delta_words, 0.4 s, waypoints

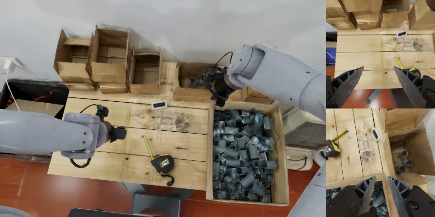R 179 783 347, -24 97 7, 28 0 96, 27. L -176 760 202, 4 95 30, 99 0 -11, 73. Camera 942, 0 94 35, 100 0 0

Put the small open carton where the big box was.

R left 18 down 4 away 25 ccw 6 open 6 L left 29 up 2 away 4 ccw 1 open 5
